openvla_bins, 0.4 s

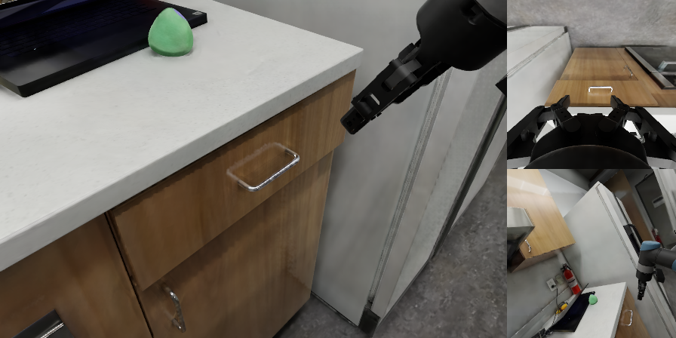R 135 -69 420, -35 43 84, -71 46 -53, 85. Camera 442, -1 -76 -65

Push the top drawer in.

done
